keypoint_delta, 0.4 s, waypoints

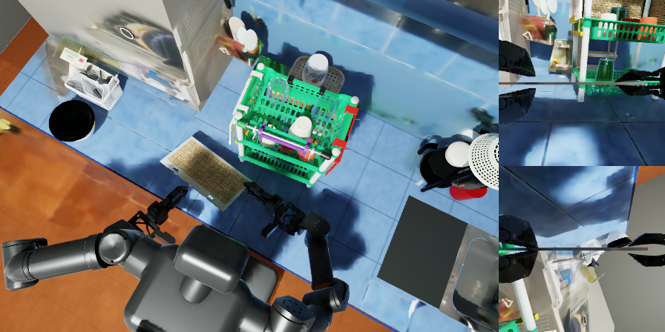R -12 1317 291, -77 10 62, 14 -94 32, 4. L -249 1270 260, 62 34 71, -13 94 -33, 18. Camera 1435, 0 96 27, 100 0 0

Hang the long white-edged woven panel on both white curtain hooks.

R500500500501496502499504499 L485494483500505498501497501
